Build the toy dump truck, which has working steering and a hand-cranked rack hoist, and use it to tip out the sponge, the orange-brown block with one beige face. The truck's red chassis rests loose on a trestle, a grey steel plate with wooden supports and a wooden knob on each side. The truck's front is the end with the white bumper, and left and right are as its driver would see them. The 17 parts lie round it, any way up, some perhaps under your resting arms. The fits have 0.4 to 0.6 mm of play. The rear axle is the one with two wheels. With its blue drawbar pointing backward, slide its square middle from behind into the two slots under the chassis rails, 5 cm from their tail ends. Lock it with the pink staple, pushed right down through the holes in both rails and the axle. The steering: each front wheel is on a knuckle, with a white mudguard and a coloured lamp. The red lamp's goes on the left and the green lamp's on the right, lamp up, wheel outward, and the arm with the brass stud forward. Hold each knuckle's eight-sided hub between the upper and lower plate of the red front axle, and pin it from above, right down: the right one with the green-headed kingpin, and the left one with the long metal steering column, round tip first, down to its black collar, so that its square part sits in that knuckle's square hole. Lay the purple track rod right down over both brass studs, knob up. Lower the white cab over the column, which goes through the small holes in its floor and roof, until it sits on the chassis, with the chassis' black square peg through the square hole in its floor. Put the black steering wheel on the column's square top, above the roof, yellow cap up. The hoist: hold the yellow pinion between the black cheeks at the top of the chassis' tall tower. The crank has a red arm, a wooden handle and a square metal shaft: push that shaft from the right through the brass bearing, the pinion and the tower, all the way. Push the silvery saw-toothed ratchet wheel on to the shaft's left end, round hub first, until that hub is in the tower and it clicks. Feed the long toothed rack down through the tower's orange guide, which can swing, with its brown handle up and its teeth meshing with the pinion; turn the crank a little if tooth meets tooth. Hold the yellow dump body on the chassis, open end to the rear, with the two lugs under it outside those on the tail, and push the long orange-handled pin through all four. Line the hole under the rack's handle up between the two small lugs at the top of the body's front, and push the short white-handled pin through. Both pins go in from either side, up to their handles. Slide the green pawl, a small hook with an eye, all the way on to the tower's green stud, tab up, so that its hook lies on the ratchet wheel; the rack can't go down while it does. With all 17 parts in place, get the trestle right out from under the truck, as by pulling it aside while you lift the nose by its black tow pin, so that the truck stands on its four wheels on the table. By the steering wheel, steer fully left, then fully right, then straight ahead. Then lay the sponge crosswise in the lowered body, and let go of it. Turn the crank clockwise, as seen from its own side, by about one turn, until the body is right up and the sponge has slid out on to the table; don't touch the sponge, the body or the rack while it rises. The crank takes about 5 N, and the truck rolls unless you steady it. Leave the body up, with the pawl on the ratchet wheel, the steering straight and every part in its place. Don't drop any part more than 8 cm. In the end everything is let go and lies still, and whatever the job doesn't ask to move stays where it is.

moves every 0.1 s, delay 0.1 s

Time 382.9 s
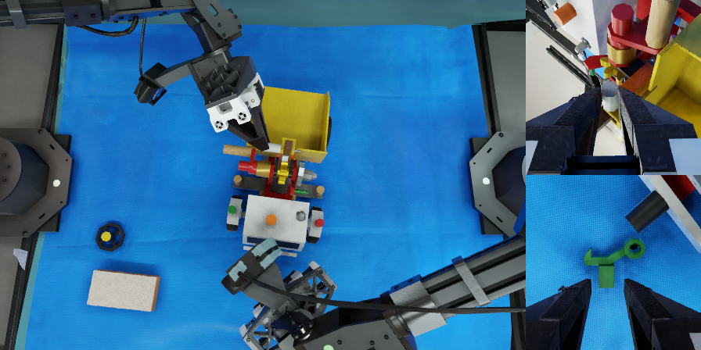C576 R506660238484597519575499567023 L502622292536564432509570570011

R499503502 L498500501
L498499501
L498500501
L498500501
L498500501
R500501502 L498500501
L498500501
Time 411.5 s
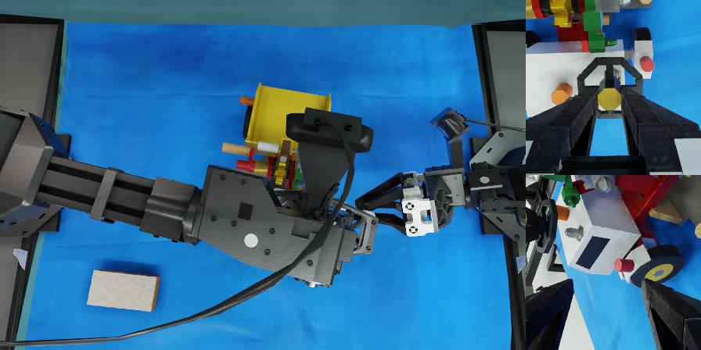C576 R535629271409541494535583542048 L515622266505595529598501481015

hold
L501502500
L501506500499499500490
L500509500
L499511501
L499510500
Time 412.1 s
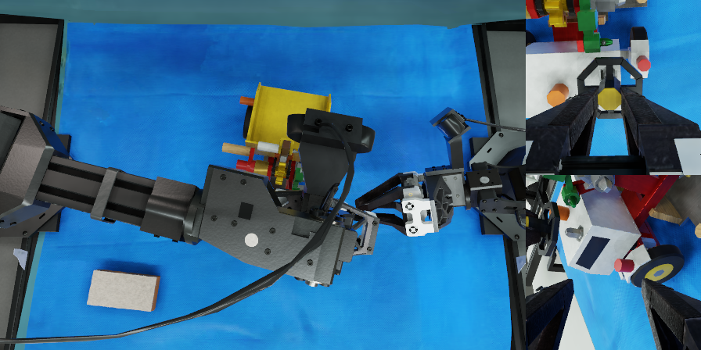C576 R535629271409541494535583542048 L515623266506596529598500480015

L498507500
L498505501
L498505501
L498505501
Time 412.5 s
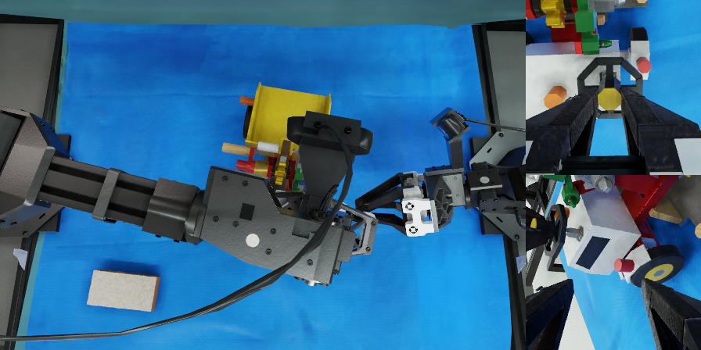C576 R535629271409541494535583542048 L516624266506596529598500480015

L498504501
L498503501
L499502500
hold
hold
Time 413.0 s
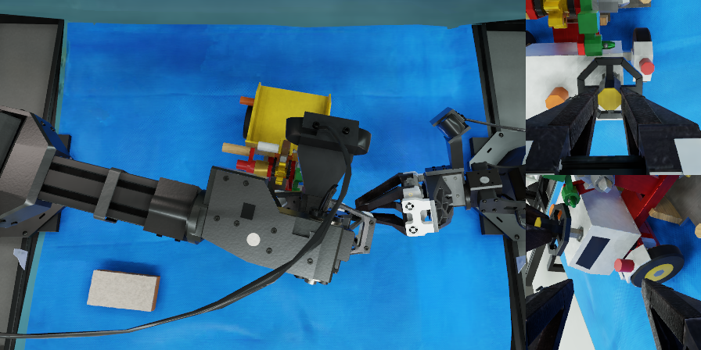C576 R535629271409541494535583542048 L515625266505596529598500481015

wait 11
L500501499
L499503500
L499504499
L499504499
L500503499
L500504499
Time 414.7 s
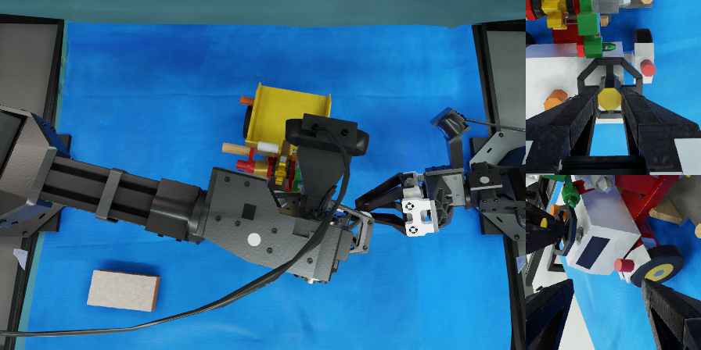C576 R535629271409541494535583542048 L515626266505596529598500481015

L500505498
L499506499
L499507499
L499506499
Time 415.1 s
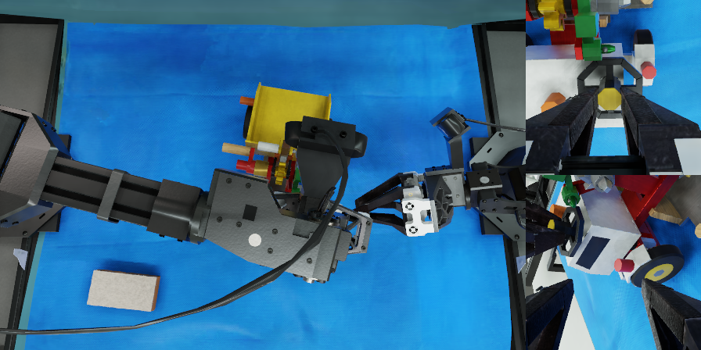C576 R535629271409541494535583542048 L515628266505596529598500481015

L500504499
L499502499
L499502499
L499502499
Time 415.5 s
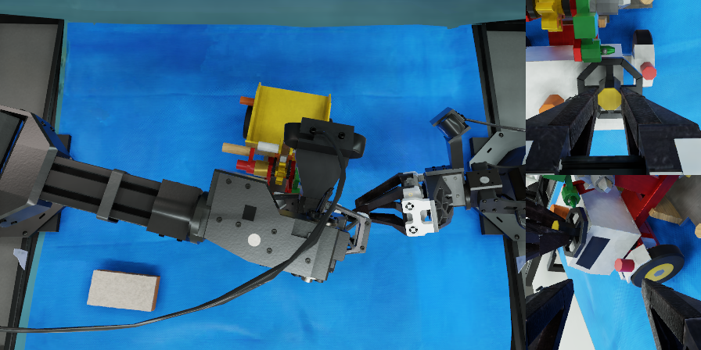C576 R535629271409541494535583542048 L515629266506596529598500481015

L499502498
L499502498
L499502499
L499502499
L499502499
L500502499
L500502499
R500506503508498499500
R500511505515496497500 L500500501
R500515507519495496500 L500500500500500500514
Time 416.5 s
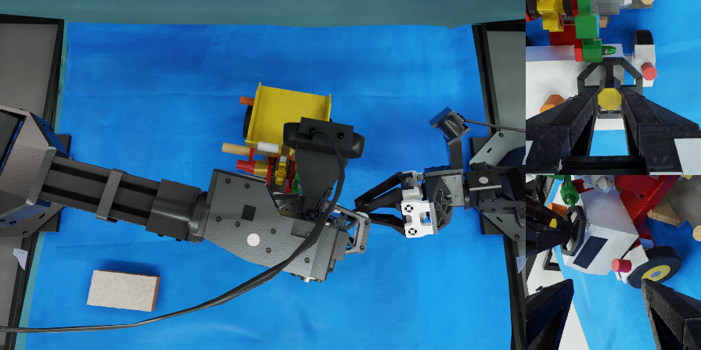C576 R535630271410542495535580548048 L515629266506596529598500481015

R499515508520495496500 L500500501500500500512
R500515509520495496500 L500500501500500500509
R499515509520495495500
R499514509519495495500 L500489497
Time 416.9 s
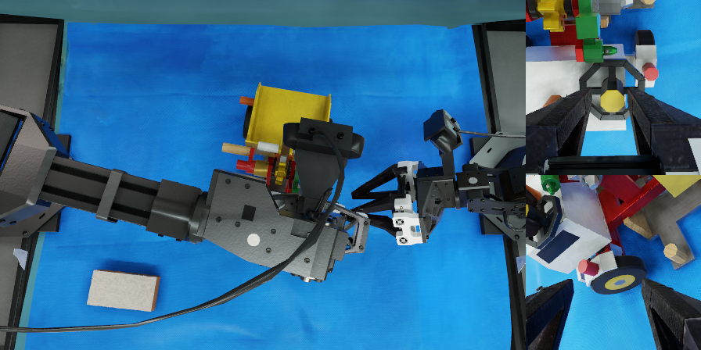C576 R535635273412548499534563570048 L515629266505596529598500481025

R499514508518494495500 L499479493
R499512508517495496493 L495469485501499496500
R498511507516495496493 L492468477503499493500
R498507505512496497500 L491468476503500492500
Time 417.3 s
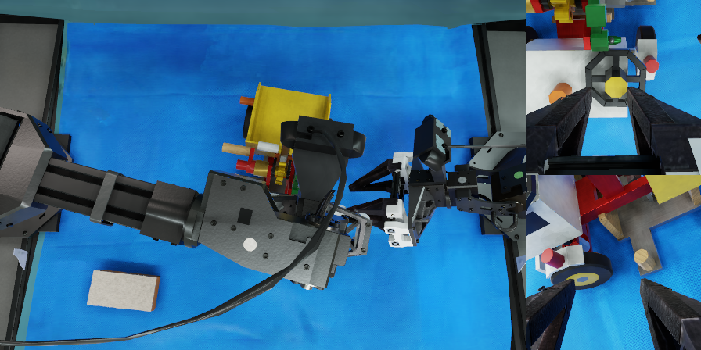C576 R536641275415553504530542585044 L514624264505595530599500483025

R498507505511497497493 L487483474505500493506
R498507506511497497493 L484500474507499494506
R499508506511496496500 L483509473508499495500
R499508506511496496494 L483515472508501496521
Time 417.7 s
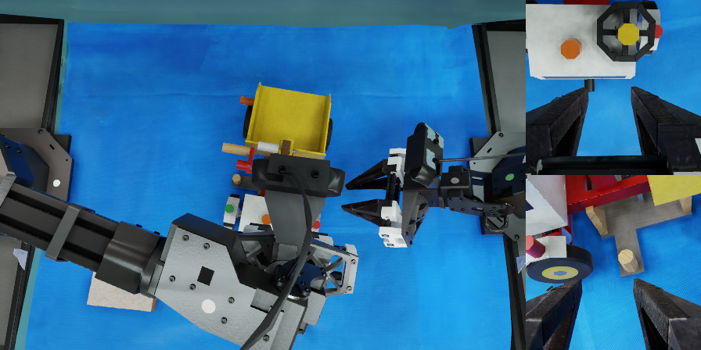C576 R535644276418556507526527593036 L509622255511592537599495485030

R498508506512496496494 L484519474508501496520
R499509505512496496500 L485521476508501496511
R498509505510496497500 L489525483507501499513
R497508504508496497500 L493529489506501502513
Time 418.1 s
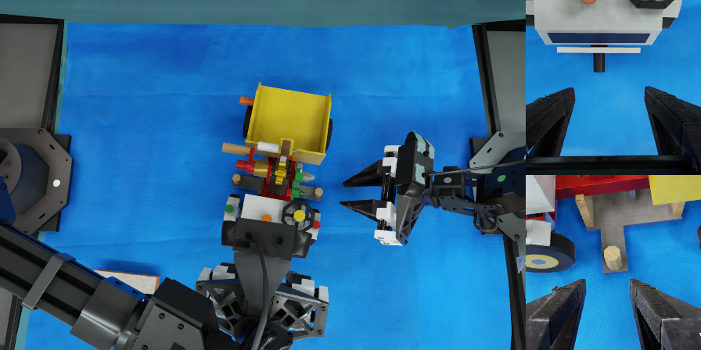C576 R535648277420559510520511597031 L504630246514588545598492484053

R496505504507497498500 L496531495506501503507
R496504504506498498500 L497529498505501504500
R497502503503500499500 L498520498504501503500
R496501502 L499516499503500502500
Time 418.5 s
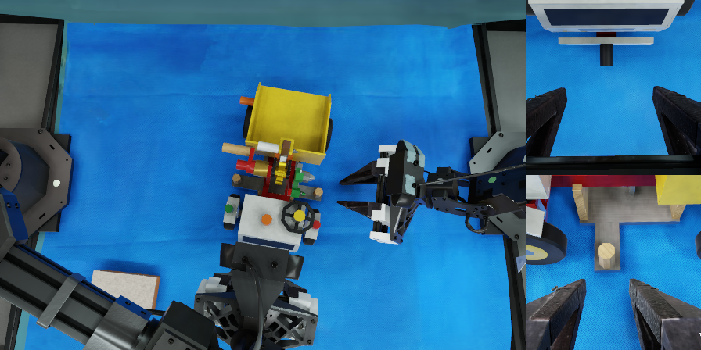C576 R535651278422561512516501599031 L502638243512586549598495483062

R496501502 L499516501503500502500
R496501502 L500516503502500503500
R496500502 L500514502502500502500
R496500502 L500513503502500502500
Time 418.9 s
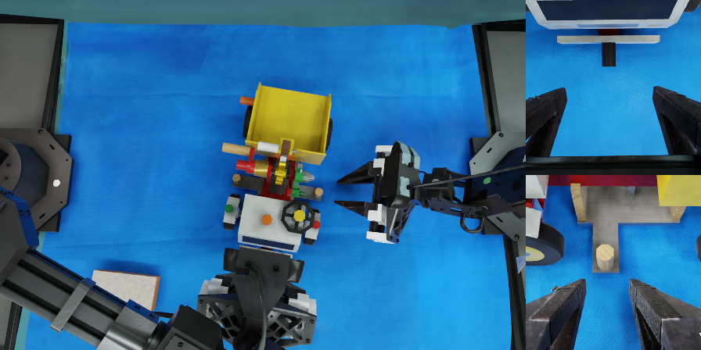C576 R534652278422562512516500599031 L502642243511586550599498483062

R496499502 L500512502
R497498501 L500512504
R498498501 L500511505
R499498501 L500510505
